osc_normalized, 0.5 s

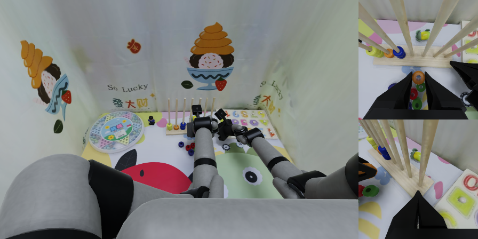R 617 -115 23, 55 58 -60, 73 -69 0, 0. L 576 -15 61, 58 6 -81, 10 -99 0, 28. Base. Camera 64 58 674, 69 1 -72, 1 -100 0

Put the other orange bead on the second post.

[0.000, 0.000, 0.000, 0.000, 0.000, 0.000, 1.00, -0.035, 0.090, 0.392, -0.008, 0.024, -0.511, 1.00, 0.000, 0.000, 0.000]
